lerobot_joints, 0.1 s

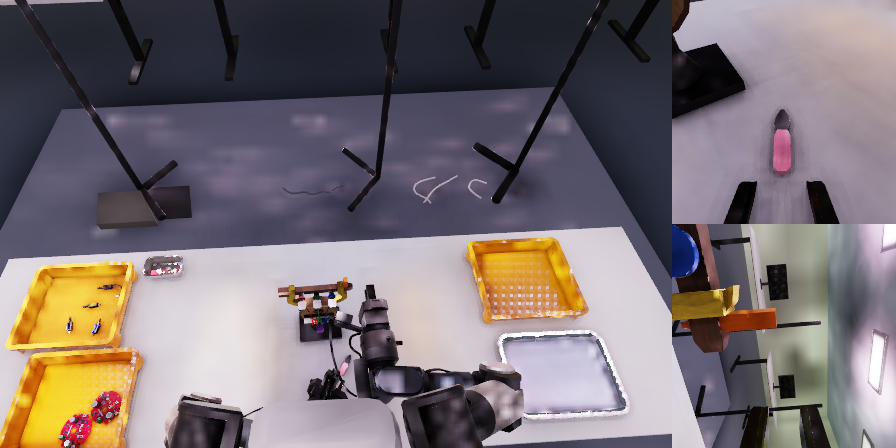R joints -36 -50 65 -139 62 83 -91, 364 -129 337, 100 5 1, -1 -8 100, 17. L joints -37 29 -95 -99 -54 66 -8, 205 -29 41, 74 -44 -51, -51 -86 0, 27. Camera -98 -22 1317, 57 -2 -82, -5 -100 -1
{"right_j1.pos": -35.7, "right_j2.pos": -49.9, "right_j3.pos": 65.2, "right_j4.pos": -138.8, "right_j5.pos": 61.6, "right_j6.pos": 83.4, "right_j7.pos": -90.7, "right_grip.pos": 37, "left_j1.pos": -36.6, "left_j2.pos": 29.3, "left_j3.pos": -95.0, "left_j4.pos": -99.3, "left_j5.pos": -53.7, "left_j6.pos": 66.4, "left_j7.pos": -8.2, "left_grip.pos": 59}

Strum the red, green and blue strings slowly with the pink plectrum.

{"right_j1.pos": -35.7, "right_j2.pos": -49.9, "right_j3.pos": 65.2, "right_j4.pos": -138.8, "right_j5.pos": 61.6, "right_j6.pos": 83.4, "right_j7.pos": -90.7, "right_grip.pos": 37, "left_j1.pos": -36.5, "left_j2.pos": 31.1, "left_j3.pos": -94.9, "left_j4.pos": -104.9, "left_j5.pos": -52.3, "left_j6.pos": 68.4, "left_j7.pos": -4.8, "left_grip.pos": 62}
